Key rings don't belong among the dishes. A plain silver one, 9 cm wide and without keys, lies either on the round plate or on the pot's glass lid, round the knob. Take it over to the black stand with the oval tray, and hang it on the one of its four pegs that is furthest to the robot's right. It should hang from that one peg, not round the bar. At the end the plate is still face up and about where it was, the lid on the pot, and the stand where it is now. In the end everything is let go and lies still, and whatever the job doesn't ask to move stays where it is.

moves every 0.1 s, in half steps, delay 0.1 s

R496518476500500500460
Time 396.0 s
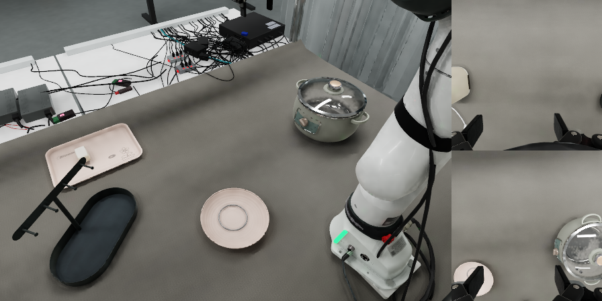C546 R524585463505600493587499549088e580527365 L297592311500600491584505554089e361526217

R493534451502500501460
R492538445502500501460
R494544425503500502460
R495542411503502502465
R498546404505502503475
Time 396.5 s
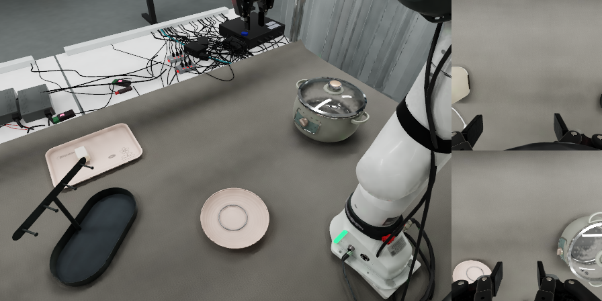C546 R522593456505600492586500551033e582526362 L297592311500600491584505554089e361526217

R500532422505502503489
R501534420505504503500
R501538420505504503500
R498546413505504503500
R499536428505504503500
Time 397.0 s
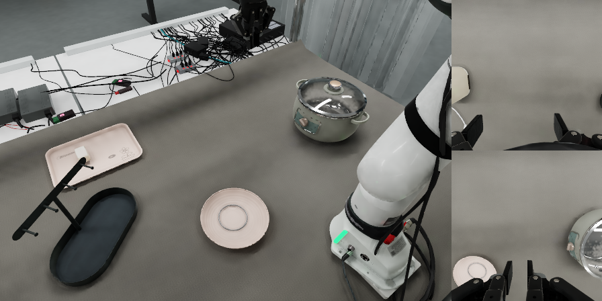C546 R521600445505600492586500552022e587525354 L297592311500600491584505554089e361526217

R498536425505504503500
R497538422507504504500
R496546414507504504500
R497534427504504505500
R497536422504504505500
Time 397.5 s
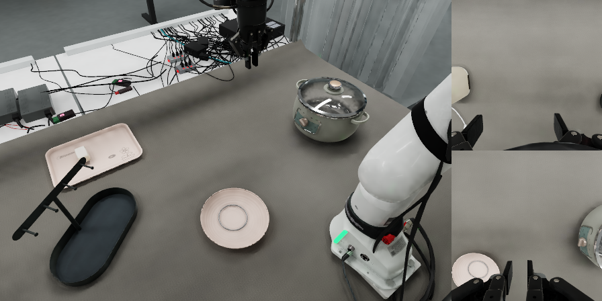C546 R519610434505600494585499552022e591524347 L297592311500600491584505554089e361526217

R496538421506504506500
R493546415505504508500
R494534427503504507500
R495536426503504507500
R495538423503504507500
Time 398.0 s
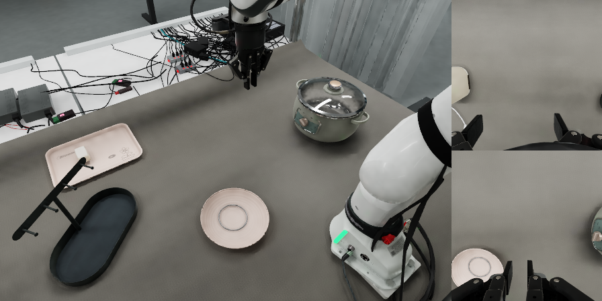C546 R518619423505600495585498553022e595525341 L297592311500600491584505554089e361526217

R493546415505504508500
R495532430504504505500
R496534429506504506500
R495536426505506508500
R493546417505506508500
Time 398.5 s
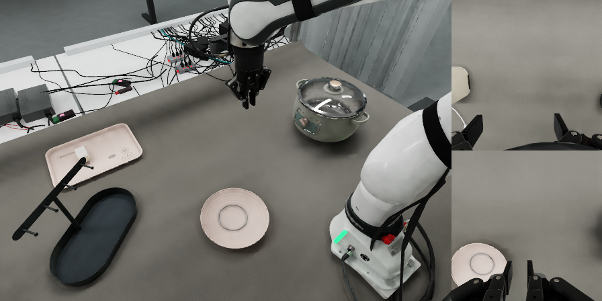C546 R517627412505600495584498554022e598525337 L297592311500600491584505554089e361526217

R497534434503506507500
R498536432503504507500
R496540431503504507500
R493548422505504508500
R496534436506504506500
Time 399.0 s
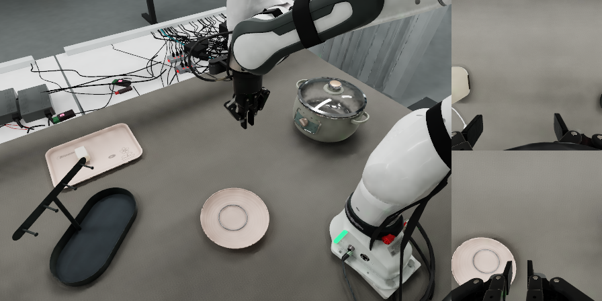C546 R515637401504600496584499554022e600526335 L297592311500600491584505554089e361526217

R497538434506504506500
R497540434503506507500
R495548426503506507500
R497536441503504507500
R497540441504504505500
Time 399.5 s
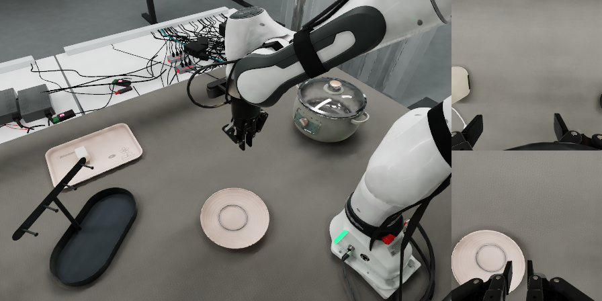C546 R514647390503600497584499555022e601526333 L297592311500600491584505554089e361526217

R495546440503504507500
R494556432503504507500
R495544445504504505500
R495552445502504504500
R490560446502506504500
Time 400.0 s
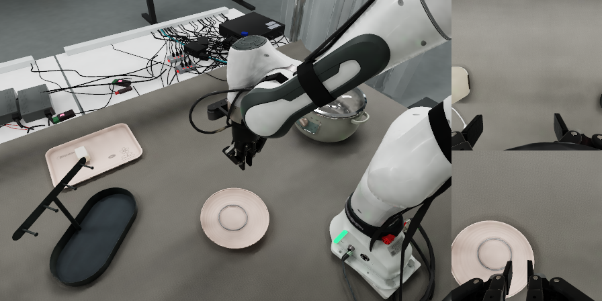C546 R514656381502600499583499555022e600526333 L297592311500600491584505554089e361526217

R488572440501506503500
R491558451
R491562454
R489558462
R489558465
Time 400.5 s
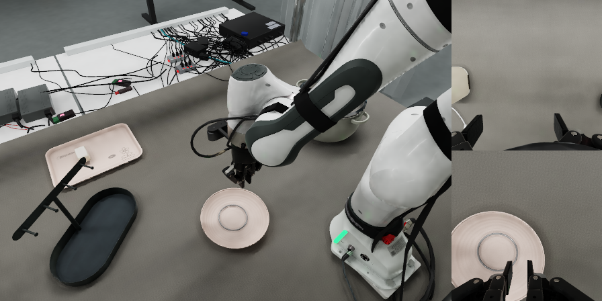C546 R513667374501600500583499555022e595525336 L297592311500600491584505554089e361526217

R491554466
R493546470
R495538475
R496532481
R495526485
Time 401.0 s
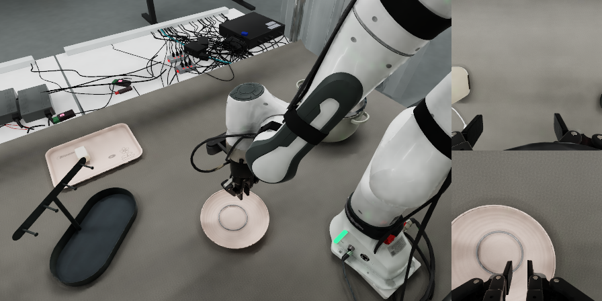C546 R512675370501600499583500555022e587525341 L297592311500600491584505554089e361526217

R497524486
R498522489
R498522492
R500520493
R502516497
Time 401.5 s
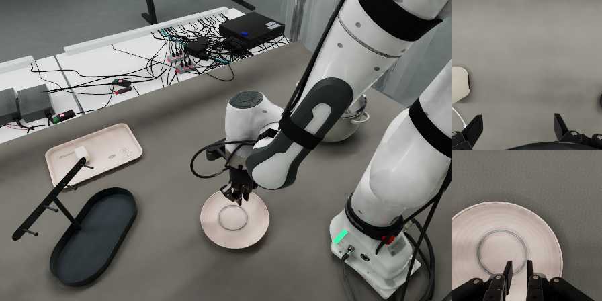C546 R512679368501600498584500555022e582525344 L297592311500600491584505554089e361526217

R501510498
R502506501
hold
hold
hold
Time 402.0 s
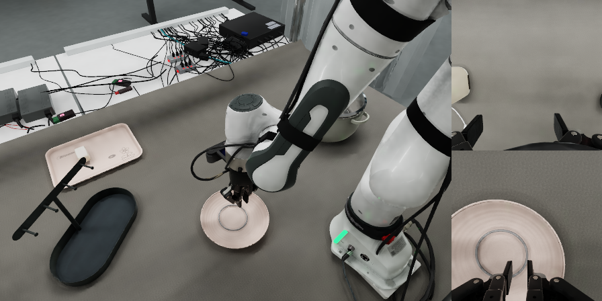C546 R512681367501600498584500554022e581525345 L297592311500600491584505554089e361526217

hold
hold
hold
hold
hold
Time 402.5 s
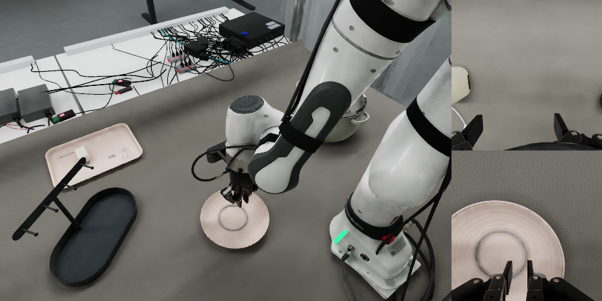C546 R512681368501600499585500553022e580525345 L297592311500600491584505554089e361526217

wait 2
R504516500
R511530502
R512530500
R510536499
R507536500
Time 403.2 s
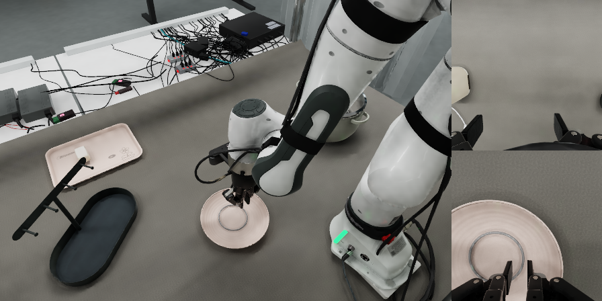C546 R513684368500600500584500554022e577526347 L297592311500600491584505554089e361526217

R504534500
R503532499
R501528498
R498520499
R497514501
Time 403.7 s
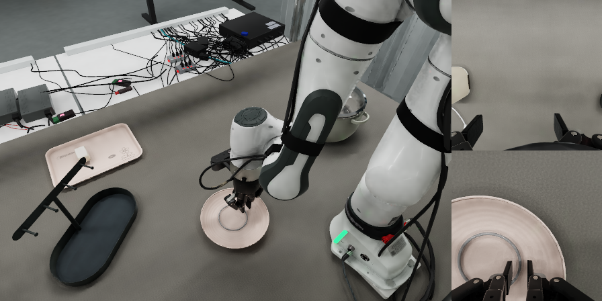C546 R514690368500600500584500554022e572527353 L297592311500600491584505554089e361526217

R497512505
R496510507
R495510508
R495510508
R493508507
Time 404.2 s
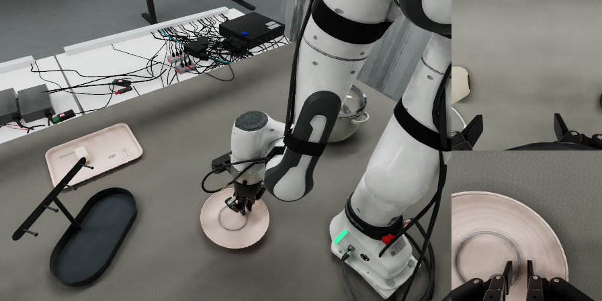C546 R515692367500600500584500554022e570528355 L297592311500600491584505554089e361526217

R493508507
R491508506
R491508506
R491508506
R491508506
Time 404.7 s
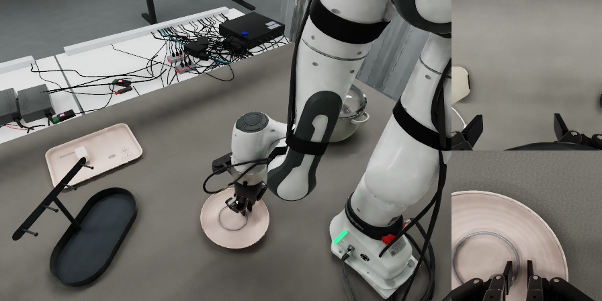C546 R515692367500600500584500554022e569528356 L297592311500600491584505554089e361526217

R491508506
R491508506
R491508506
R491508506
R491508506
R491508506
R491508506
R491508506
R491508506
R491508506
R491506506
R491504506
R491504506497500501477
R491504506497500501477
R491504506497500501478
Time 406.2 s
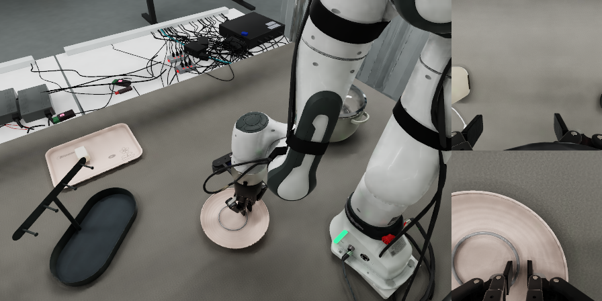C546 R515692368500600500585499553007e569528356 L297592311500600491584505554089e361526217

R492498502497498501493e498500499
R493498503497500501495
R493498503497498501495
R495498504498498499495
R495498504
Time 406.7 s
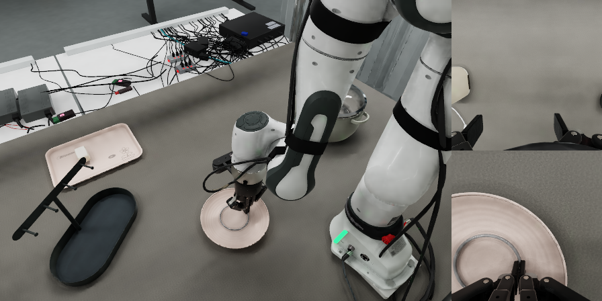C546 R515692368500600500585500553005e569528356 L297592311500600491584505554089e361526217

R495498504
R495498504
R495498504
R494498501
hold
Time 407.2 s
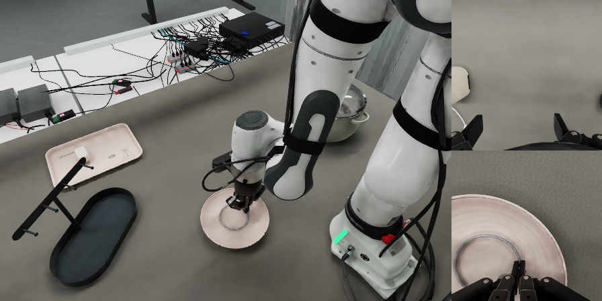C546 R514692368500600499585501553005e569528356 L297592311500600491584505554089e361526217

hold
hold
hold
hold
hold
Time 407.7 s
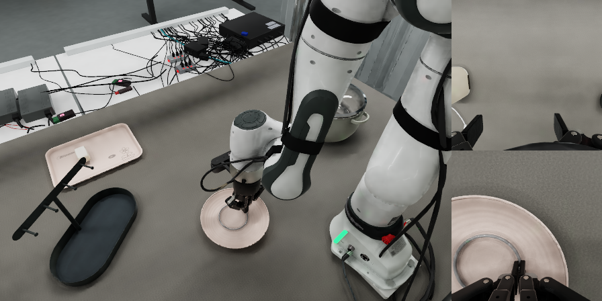C546 R514692368500600499584500554005e569528356 L297592311500600491584505554089e361526217

hold
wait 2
R501484503
R501466503
R492430502504496505495
R485396505509492508495
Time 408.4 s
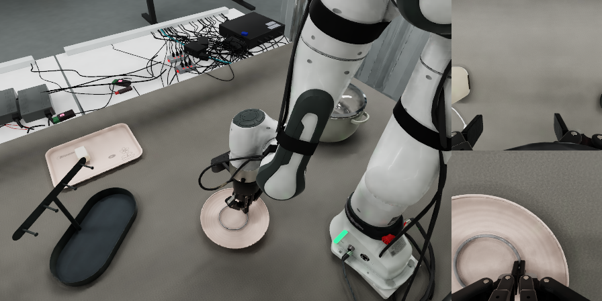C546 R514691367501600496585501553005e572527352 L297592311500600491584505554089e361526217

R467368510520486517495
R451350514529480526495
R434354515534476532495
R425368516535474534495
R427396518533476530495
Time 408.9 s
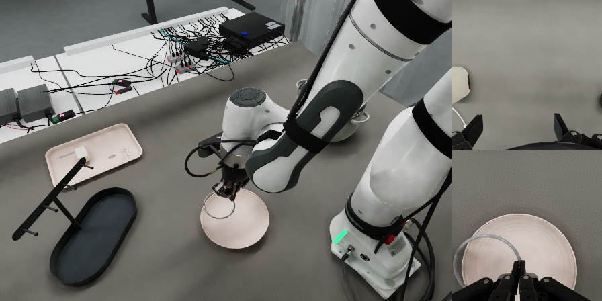C546 R502671367489599505579506561005e586525340 L297592311500600491584505554089e361526217

R429420521528478527495
R430436524527480524495
R423446527525482523495
R417450530525482523495
R415452529524484522495
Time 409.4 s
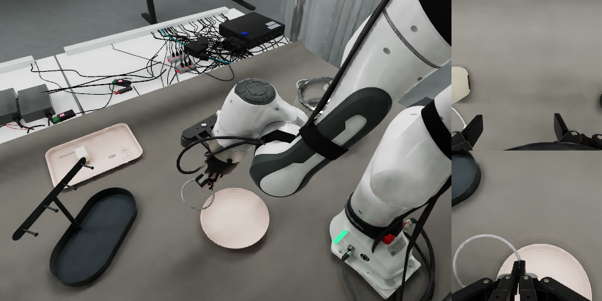C546 R486657368469594517567509574005e592526332 L297592311500600491584505554089e361526217

R410460526522486521495
R405468522519486522495
R404474520519486522495
R400478519517486522495
R398480518517486522495
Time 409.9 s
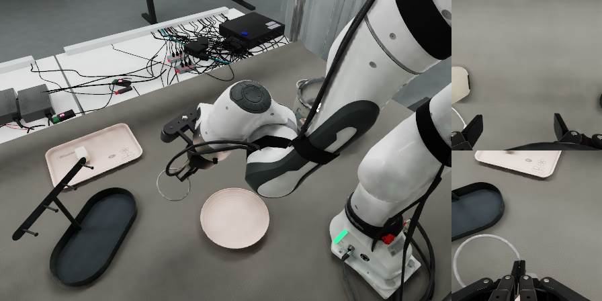C546 R471650370456586525558506581005e585526329 L297592311500600491584505554089e361526217

R400482519515484521495
R399484521515484521495
R401486522517484522495
R403486521517484522495
R412492527518486521495
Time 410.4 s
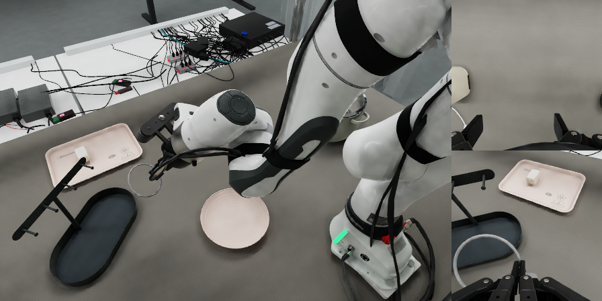C546 R450646371440576526547508588005e569530327 L297592311500600491584505554089e361526217

R426500531521488516495
R436508533523490512495
R447514530522490510495
R458518525519492507495
R465520525517494506495
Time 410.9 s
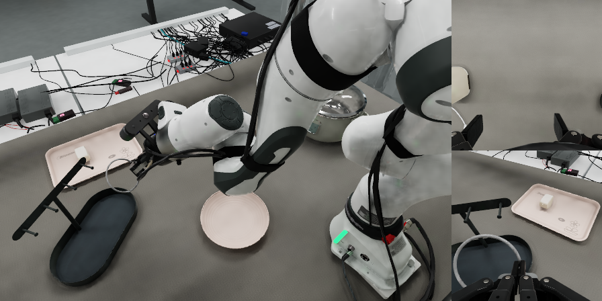C546 R439643373432568526541506591005e559534326 L297592311500600491584505554089e361526217

R469520523513496506495
R473520521510496506495
R474520522508496505495
R475522520508496505495
R477522521508496505495
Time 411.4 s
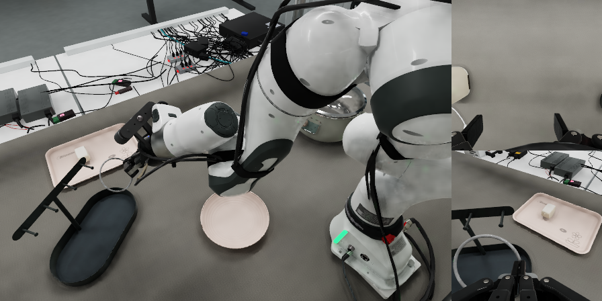C546 R434644375428564528537502593005e553538322 L297592311500600491584505554089e361526217

R481522519507498504495e455532488
R485522516e463528491
R490520515
R494514517
R495512518
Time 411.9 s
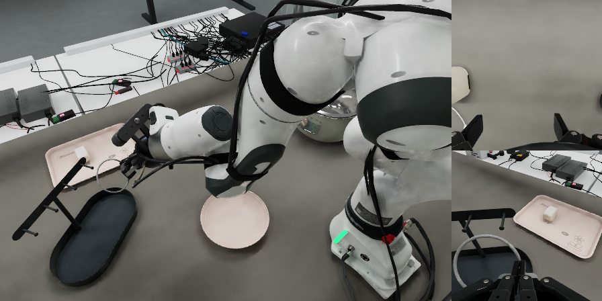C546 R432645375428563527537502593005e550540322 L297592311500600491584505554089e361526217

R495512518
R496512517
R497510512
R496506507
R496502500
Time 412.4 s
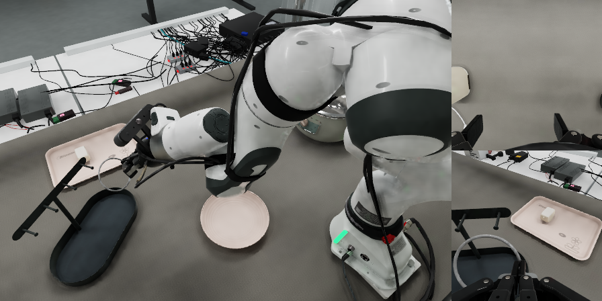C546 R432647378427562529536500593005e548542321 L297592311500600491584505554089e361526217

R498498496
R499496497
R502496497
R504498498
R504498498
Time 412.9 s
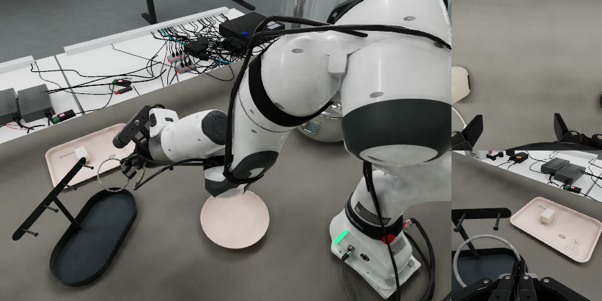C546 R431647378427562529536499593005e546543320 L297592311500600491584505554089e361526217

R504498498
R504498498
R504498498
R504498498
R487500506
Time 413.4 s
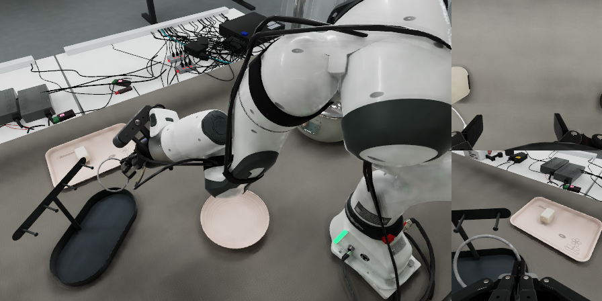C546 R431647378427562529537500593005e546543321 L297592311500600491584505554089e361526217

R471502512
R452504519
R446508522
R444512524
R460512517
R465518513
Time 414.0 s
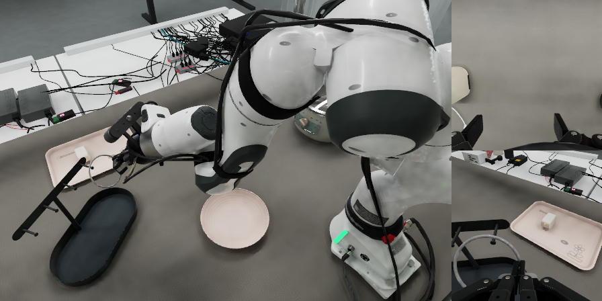C546 R424646381426561528537502593005e543544324 L297592311500600491584505554089e361526217

R470524509
R471526508
R472528511
R476524511
R479526510e475518510
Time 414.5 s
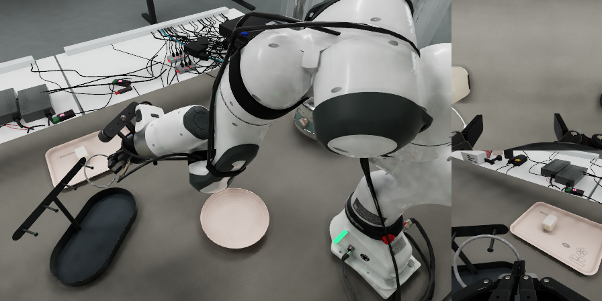C546 R421647382426561528537502593005e540546326 L297592311500600491584505554089e361526217

R484526506e477518509
R487526506
R487518509
R487512509506498499495
R487508509506496499495
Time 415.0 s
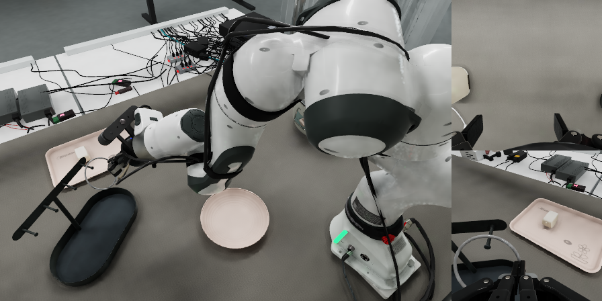C546 R421651382427562528538503593005e538547327 L297592311500600491584505554089e361526217

R486506507506496499495
R488504507506496499495
R488504507507496500495
R490504505506498499495
R491504504
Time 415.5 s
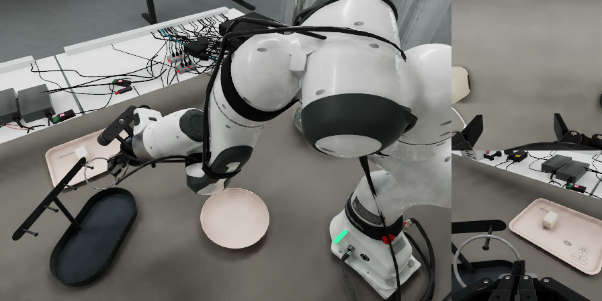C546 R420651382427562528537501593005e537548327 L297592311500600491584505554089e361526217

R494504501
hold
hold
hold
R503496499
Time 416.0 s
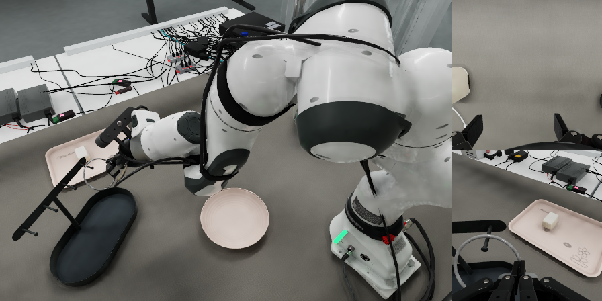C546 R419652383427562529536500593005e536549327 L297592311500600491584505554089e361526217

R503496499
R503496499
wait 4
R499500502
R496502502
R493502503
R493504503
R493506503500500500515
R496508502500500500515
R497508501500500500515
R496508500500500500505
R496508500
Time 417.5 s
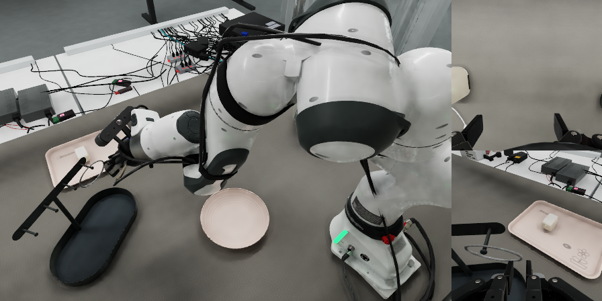C546 R418651383427562529537500593019e536549327 L297592311500600491584505554089e361526217

R497508501
R496506502
R496506502
R496504502
hold
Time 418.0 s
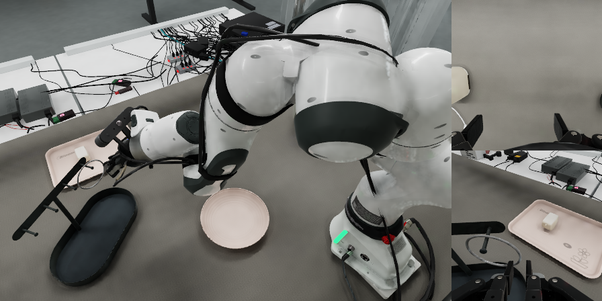C546 R418652383427562529537500593019e536549327 L297592311500600491584505554089e361526217

hold
R513488494
R526476488
R550456477
R574442469
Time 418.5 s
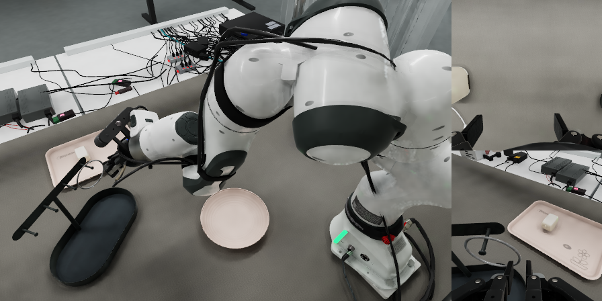C546 R418652384427561529537500593019e536549326 L297592311500600491584505554089e361526217

R589440462
R596444457493498496500
R584468466493498493500e589430521
R568490475491498492500
R553506484491500492500
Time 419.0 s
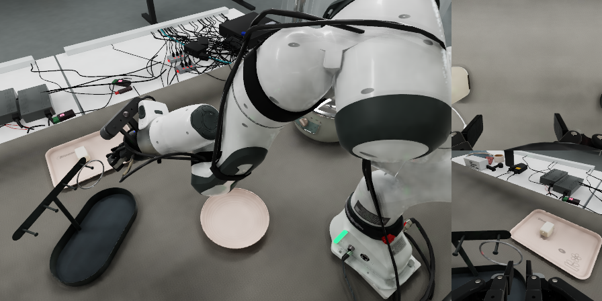C546 R425641380425558531537498593019e546543322 L297592311500600491584505554089e361526217

R541510488493500493500
R535512489494500491500
R532512487495500492500
R527506487494500494500
R519500489495498497500
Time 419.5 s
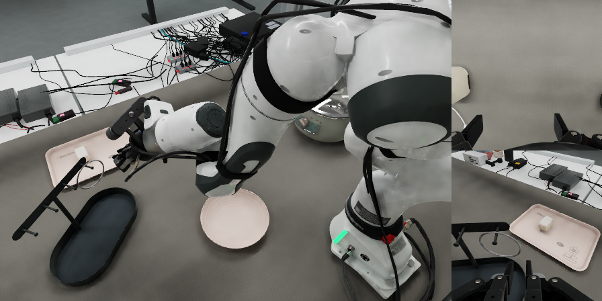C546 R429642379426561530537499593019e549540324 L297592311500600491584505554089e361526217

R512496493
R506496499
hold
hold
R494502501
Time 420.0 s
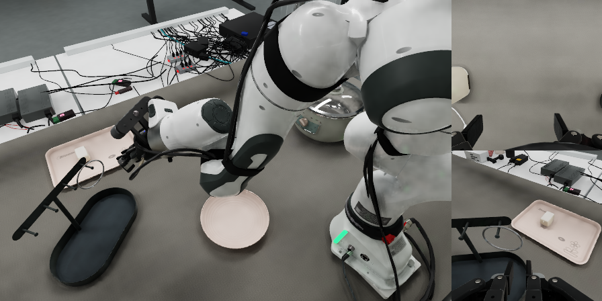C546 R431641378427562528536501593019e552538326 L297592311500600491584505554089e361526217

R494502501
R494502501
R494502501
R494502501
R494502501
R494502501
R493502503
R493502503
R495500504
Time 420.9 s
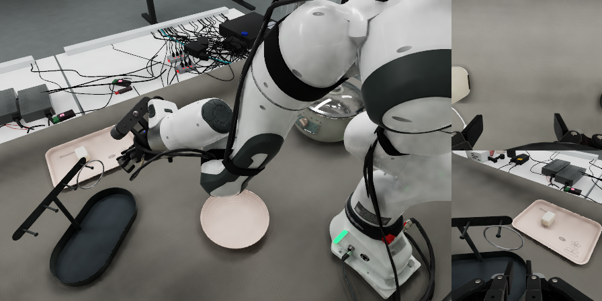C546 R431641378427562528535500593019e552538326 L297592311500600491584505554089e361526217

R495500504
R495500504
R495500504
R495500504
R498500503
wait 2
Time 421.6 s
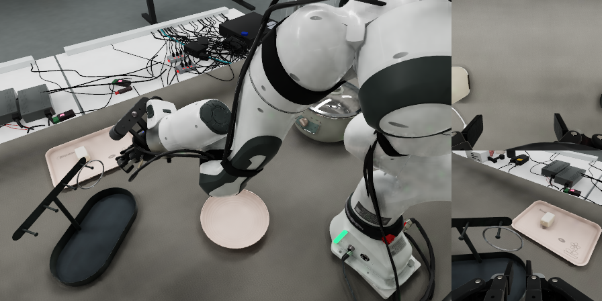C546 R431642378427562528536499593019e551538326 L297592311500600491584505554089e361526217

hold
hold
hold
hold
hold
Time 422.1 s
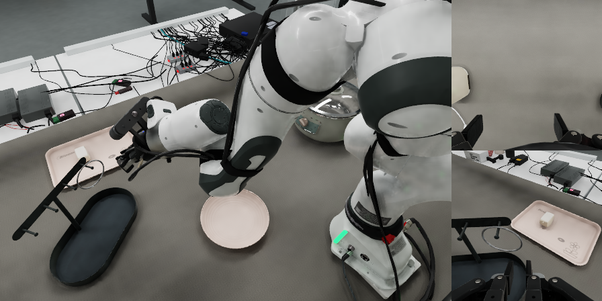C546 R431642378427562529536500593019e551538326 L297592311500600491584505554089e361526217

done
